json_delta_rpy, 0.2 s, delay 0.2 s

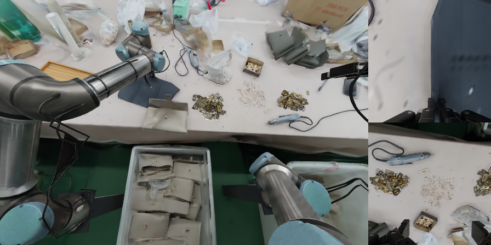R 371 -545 426, 48 -1 -88, 1 100 -1, 88. L 754 135 59, 4 -2 -100, -92 39 -5, 9. Camera 72 2 762, 42 -7 -91, -7 -100 4

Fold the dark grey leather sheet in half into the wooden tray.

{"left": {"position": {"x": -8.5, "y": 15.5, "z": 52.8}, "rotation": {"roll": -1.4, "pitch": -3.6, "yaw": 0.0}, "grip": 0.00}}
